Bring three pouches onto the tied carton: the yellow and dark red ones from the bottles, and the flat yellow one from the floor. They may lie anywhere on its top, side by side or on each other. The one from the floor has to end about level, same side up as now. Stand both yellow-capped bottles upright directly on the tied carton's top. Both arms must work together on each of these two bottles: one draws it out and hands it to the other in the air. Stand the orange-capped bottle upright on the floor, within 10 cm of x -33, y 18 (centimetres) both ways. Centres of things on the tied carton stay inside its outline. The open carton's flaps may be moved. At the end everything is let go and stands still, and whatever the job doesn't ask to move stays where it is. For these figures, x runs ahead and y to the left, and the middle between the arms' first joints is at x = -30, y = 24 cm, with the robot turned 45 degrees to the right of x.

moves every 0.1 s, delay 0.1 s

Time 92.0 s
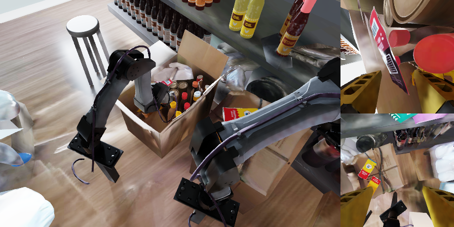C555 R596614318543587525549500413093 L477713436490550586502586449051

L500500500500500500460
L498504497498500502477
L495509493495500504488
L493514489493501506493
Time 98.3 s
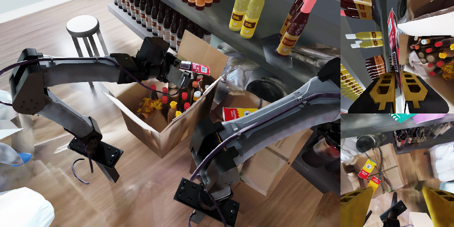C555 R596614318543587525549500413093 L510634401558546567467589468006

L531491472503519495495
L534492470503520495495
L537494469503520496495
L541495467502520496495
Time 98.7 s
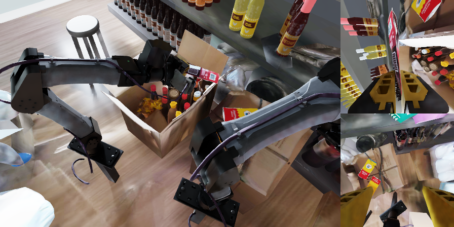C555 R596614318543587525549500413093 L518633392570543557464590475006

L543497466502520496495
L542494466502518495495
L542493466502517494495
L533491474501513494495
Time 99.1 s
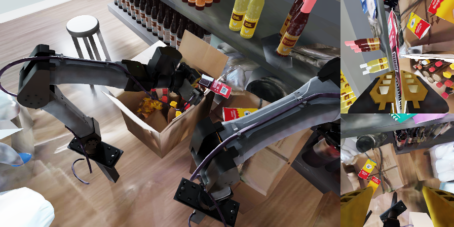C555 R596614318543587525549500413093 L529635381579544544460590483006

L533493475501512494495
L534495473501512495495
L539497468501513495495
L533497473500511495495
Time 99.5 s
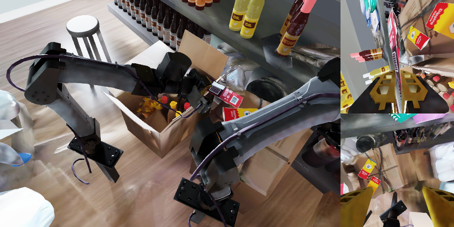C555 R596614318543587525549500413093 L537636373583543535459590487006

L532498474500511495495
L533498473500511495495
L538499468500512495495
L531498472500511495495
